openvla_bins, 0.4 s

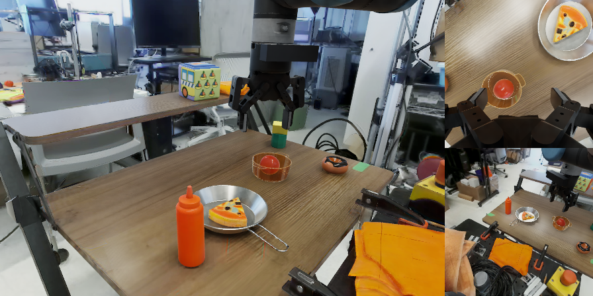R 83 -42 594, -4 93 36, -96 7 -28, 84. Camera 302, 4 -93 -37

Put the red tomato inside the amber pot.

128 128 128 128 128 128 255
